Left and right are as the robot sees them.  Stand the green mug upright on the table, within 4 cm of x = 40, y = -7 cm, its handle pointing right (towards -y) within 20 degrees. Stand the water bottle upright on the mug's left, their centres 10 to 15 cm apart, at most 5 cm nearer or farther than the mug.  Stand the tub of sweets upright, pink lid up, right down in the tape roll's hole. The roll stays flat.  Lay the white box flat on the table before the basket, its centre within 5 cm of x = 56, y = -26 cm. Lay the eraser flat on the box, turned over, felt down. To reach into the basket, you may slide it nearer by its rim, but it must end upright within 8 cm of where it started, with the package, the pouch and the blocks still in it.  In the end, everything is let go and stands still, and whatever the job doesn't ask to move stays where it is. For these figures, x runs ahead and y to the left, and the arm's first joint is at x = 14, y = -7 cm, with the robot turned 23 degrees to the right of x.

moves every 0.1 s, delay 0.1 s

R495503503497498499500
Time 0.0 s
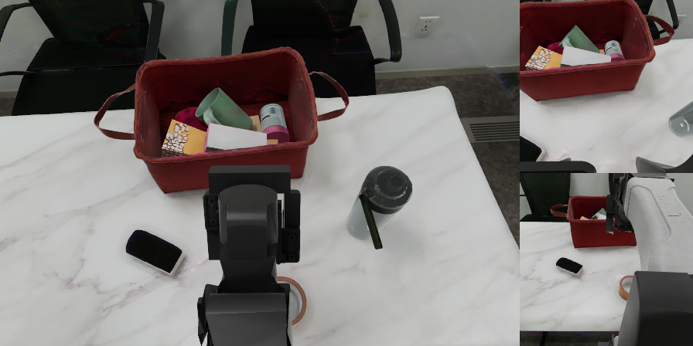C562 R496636295502565576600496502073

R490506505494495499500
R481512507489491497500
R475522506484487496500
R466529507480482493500
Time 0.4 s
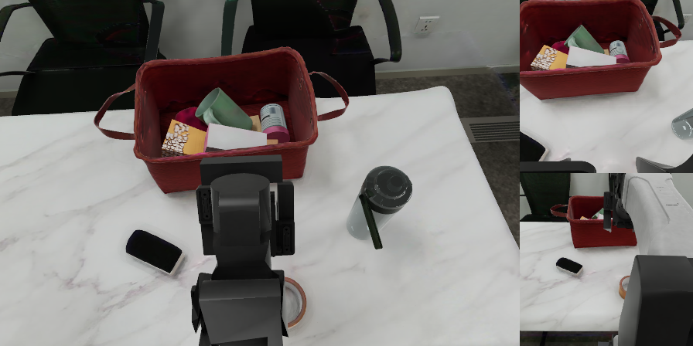C562 R492636296498570571599494508073

R461531508478479491500
R451535509475473489500
R446539508473470488500
R441543508474468486500
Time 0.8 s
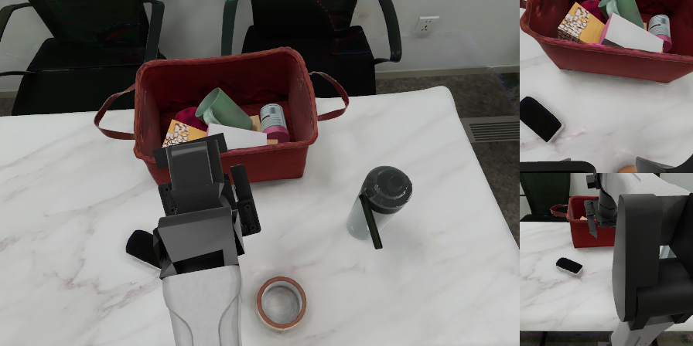C562 R478645298491587548593491535073

R438544508475466486500
R436543509479465486500
R436541511483464486500
R442540509487465487500
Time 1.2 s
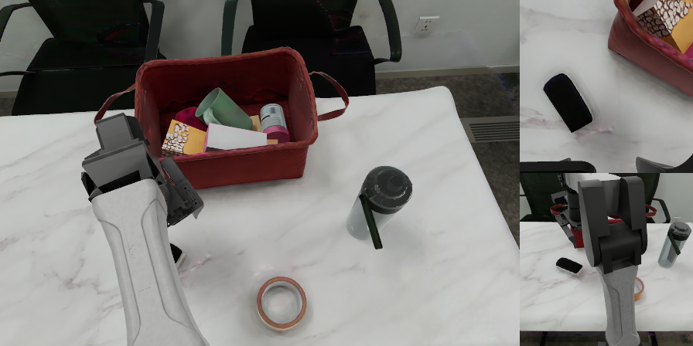C562 R458656301492598520572492568073

R448539506490467488500
R460538502491472489500
R470537501493477490500
R483536500493484491500
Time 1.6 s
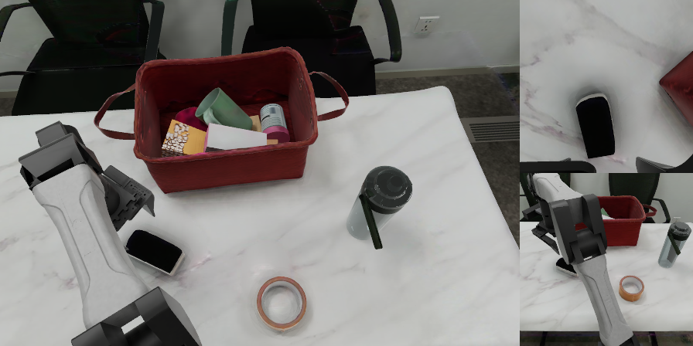C562 R442665303495599510547494588073

R493535499494489492500
R500530498494494493500
R504526495494496494500
R503521495495497495500
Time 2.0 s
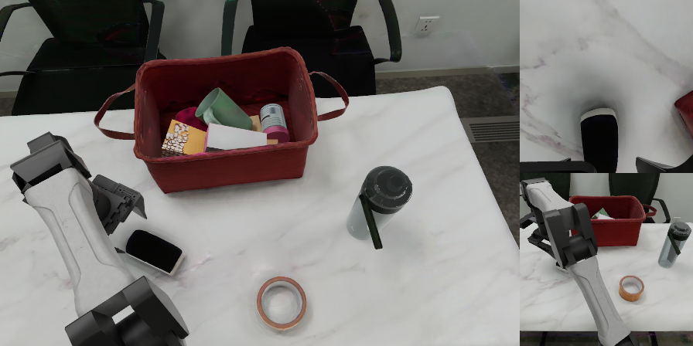C562 R440670304498600507540495591073

R503518495495498495500
R503518495495498495500
R502518495495499495500
R503517495496499495500
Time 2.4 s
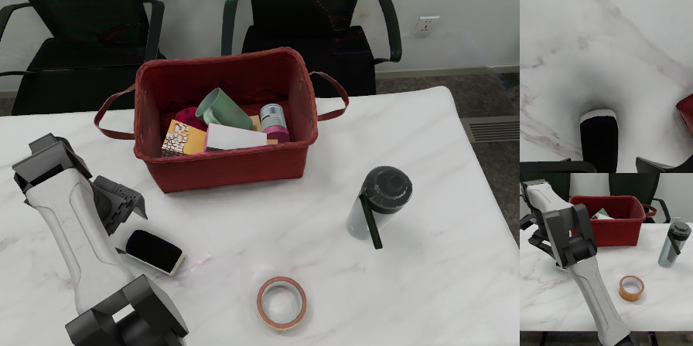C562 R440671304498600506540495592073

R502515495496499496500
R503515494496499496500
R503515494496499496500
R503515493495499496500
R503515493495499496500
R503515494496499496500
R503515494496499496500
R503515493496499496500
R503515493496499496500
R504515493495499495500
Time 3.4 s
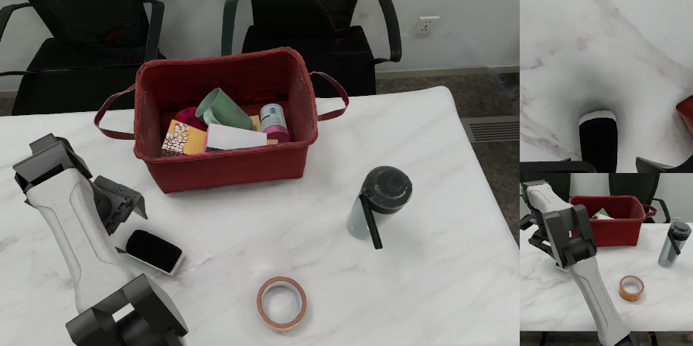C562 R439672305498600507540495592073

R504514492495499495500
R503514493495499495500
R503514493496499496500
R503515494496499496500
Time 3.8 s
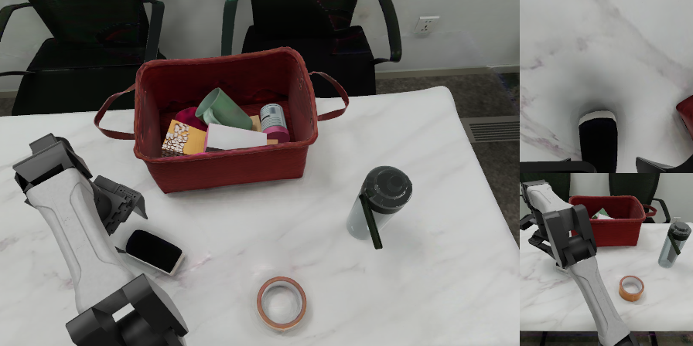C562 R440671304499600506540495592073

R503515493495499496500
R503515493495499496500
R503515493496499496500
R503515493496499496500
R503515493495499495500
R504515492495499495500
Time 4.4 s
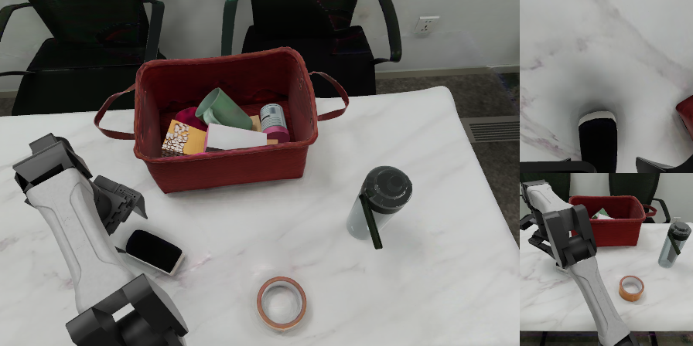C562 R439672305498600507540495592073

R503514493495499496500
R505521490493498493500
R507528486491497491500
R507528487492498492500
R506525488493498493500
R505527490493498493500
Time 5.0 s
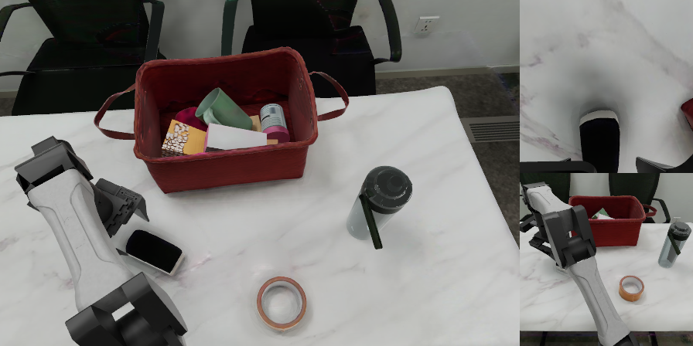C562 R440674303501600503539496592073

R502529493494498494500
R500536494493498494500
R499542494492498494500
R498542496493499494500
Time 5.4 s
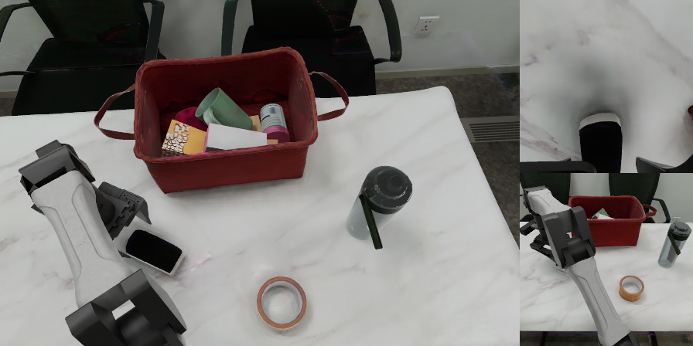C562 R440678303503600501539498592073

R496537499495499496500
R495528499496499497500
R496522497497499497500
R498518495497499497500
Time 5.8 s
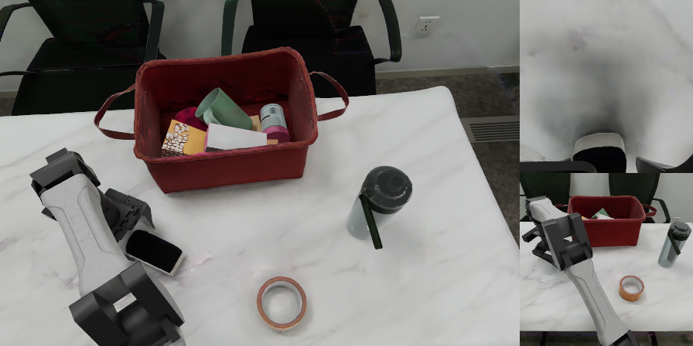C562 R439685304504600499539499592073

R499517493496499497500
R501512494497500498500
R502508494497500498500
R503508494497500498460
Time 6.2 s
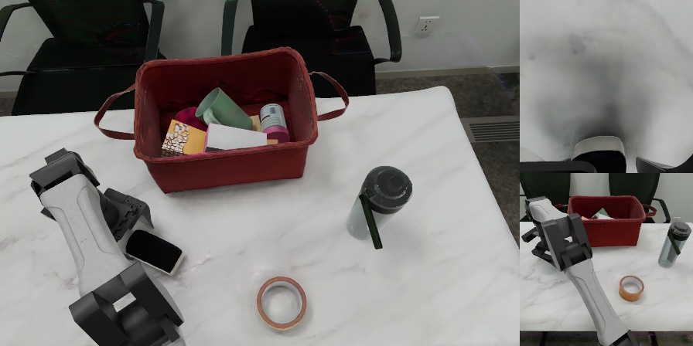C562 R439685305504600500539499592073

R503508493496500498460
R503508493496500498460
R503508493496500498460
R503508493496500497460
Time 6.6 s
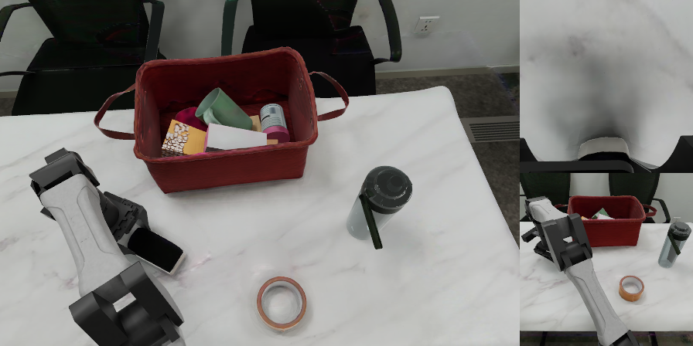C562 R439685305504600500539499592050

R503508493496500497460
R503508494497500498490
R502501495498500499490
R502492495499500500490
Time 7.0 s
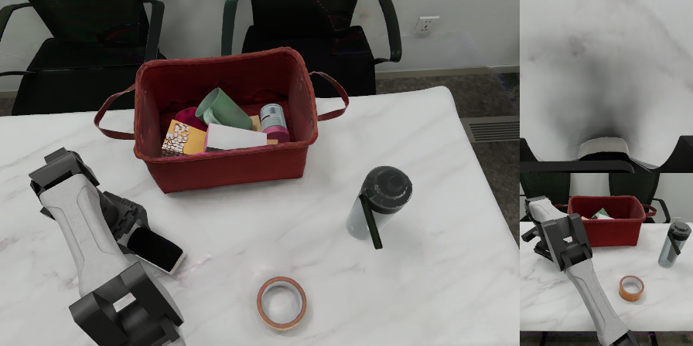C562 R439684305504600500539499592050

R501484494500500501490
R499476493501501503490
R492470491503503511490
R485468489505504517490
R479469484505506525490
R476472479503506528490
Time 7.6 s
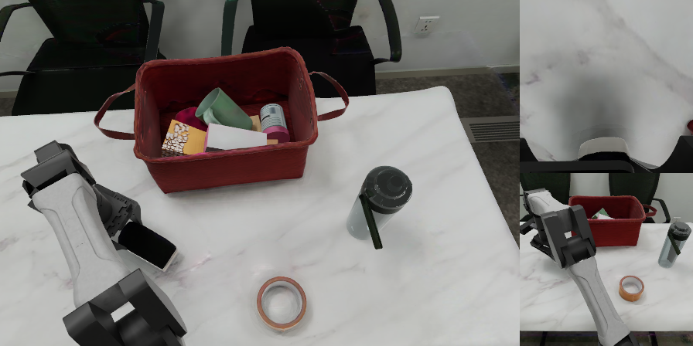C562 R434676306487599511541495591050

R475475472501504532490
R474478469500503536490
R478481465499500536490
R482484463498498536490
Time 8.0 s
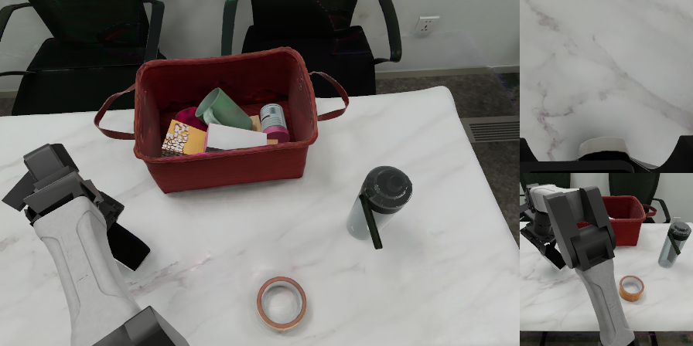C562 R423667303451583525544499590050

R485490461498494533490
R488495458498492531490
R492501455498489528490
R496504453498488526490
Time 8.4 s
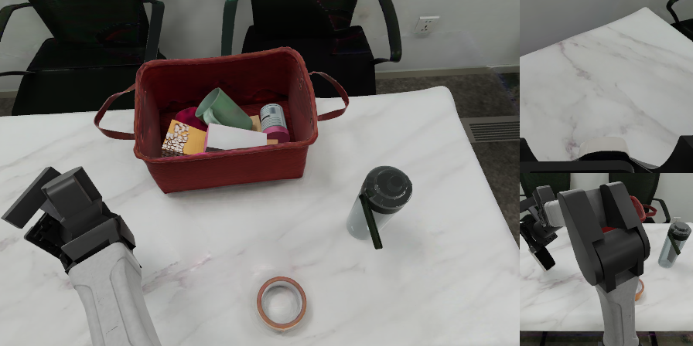C562 R416661297422555529537503593050

R500508451499486523490
R502511450499485521490
R505515448499485518490
R508518447498485515490
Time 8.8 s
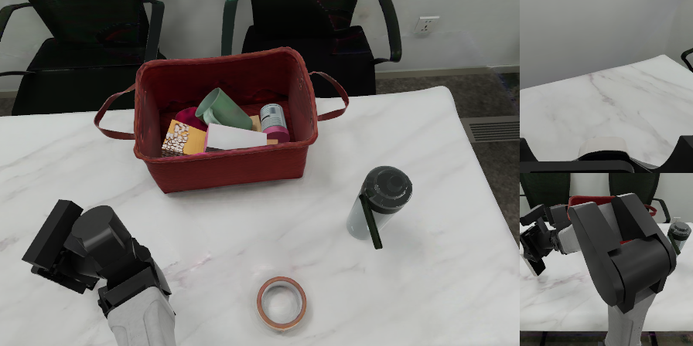C562 R413660288406527522523499597050

R511520448497486511490
R512520452497486509490
R512520457496488507490
R512522460496489505490
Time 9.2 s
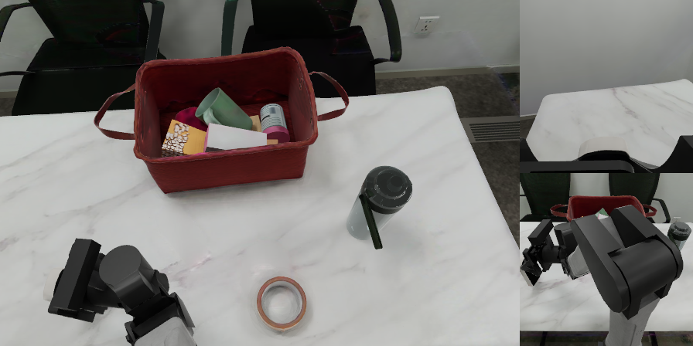C562 R414661277401511511511494599050

R512525465495491503490
R511529470494493501490
R509532478492495498490
R508534483491496497490
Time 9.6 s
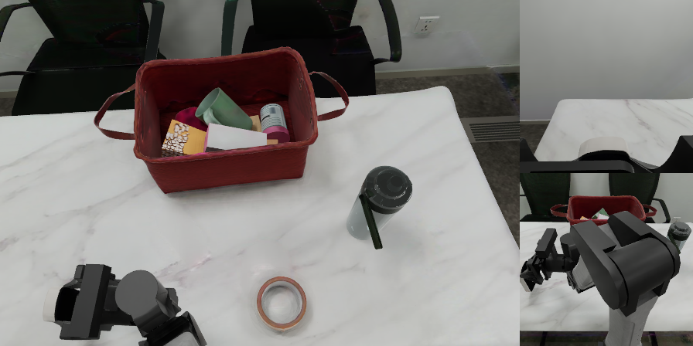C562 R415663270400504504504490599050

R507529487492498497490
R507526488492499496490
R507523489492499496490
R507521490492499496490
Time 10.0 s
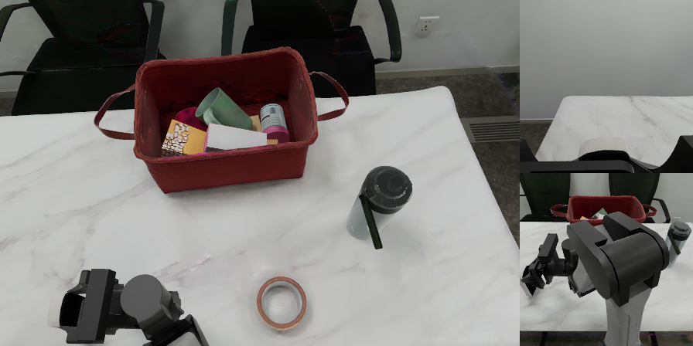C562 R415665270400503503503491600050

R507521490492499496490
R507520490493499497490
R507520490493499497490
R507520490492499496490
R507520489492499496490
